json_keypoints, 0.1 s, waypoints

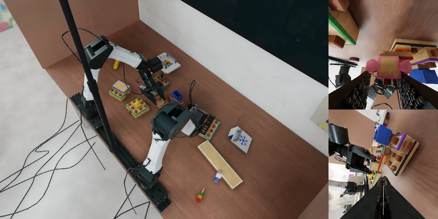R 334 -49 69, 16 93 -34, 31 -37 -88, 0. L 320 61 76, -3 -71 -70, 100 -1 -3, 51. Camera -168 -549 1070, 38 44 -81, 76 -65 0
{"right": {"points": [315.3, -160.4, 109.0, 330.9, -45.2, 77.5, 337.1, -52.6, 59.9]}, "left": {"points": [323.5, 146.8, 160.8, 356.1, 61.1, 75.5, 284.7, 61.9, 77.4]}}

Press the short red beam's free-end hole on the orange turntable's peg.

{"right": {"points": [315.4, -160.6, 108.7, 331.2, -45.4, 77.1, 337.3, -52.8, 59.5]}, "left": {"points": [327.3, 147.0, 174.1, 362.9, 61.8, 89.5, 291.5, 61.9, 89.5]}}
